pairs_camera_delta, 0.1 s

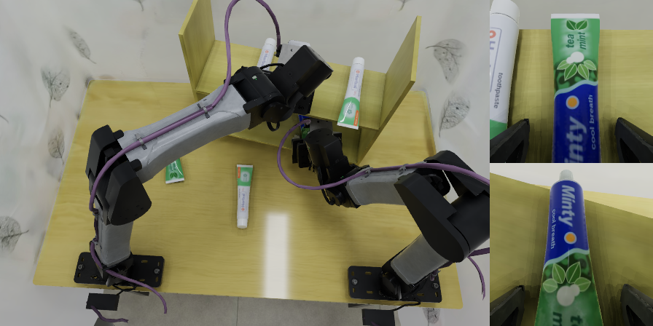R 169 -67 926, -8 -53 85, 99 -13 2, 69. L 91 -163 770, 20 -35 91, 97 22 -13, 61. Camera 893, -2 -41 -91

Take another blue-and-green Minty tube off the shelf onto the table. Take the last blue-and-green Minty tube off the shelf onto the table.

R: position x=-9 y=-1 z=+10 rotation rx=+0.3 ry=-2.0 rz=-2.0 grip=+1 | L: position x=+4 y=+2 z=+7 rotation rx=+0.0 ry=+0.5 rz=-0.2 grip=-7
